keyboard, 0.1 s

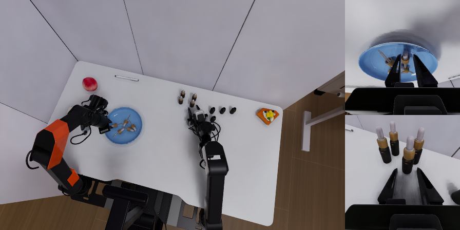R 111 1000 363, -26 23 94, 96 0 27, 40. L -315 992 267, 21 97 7, -30 -1 95, 26. Camera 1021, 0 95 31, 100 0 0

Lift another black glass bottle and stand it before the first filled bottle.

R> d11 r1 s23 k2 l1 L> f1 x3
